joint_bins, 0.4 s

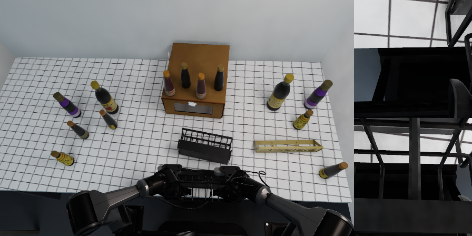R joints 57 84 -46 5 58 50, 115 -106 80, -9 -1 -100, 6 -100 0, 8. L joints -60 81 -43 -6 58 -56, 101 117 81, -9 -1 -100, 6 -100 0, 7. Camera -6 2 1029, 42 13 -90, 11 -99 -10

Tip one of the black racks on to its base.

128 129 126 126 130 129 61 128 129 127 130 130 127 62
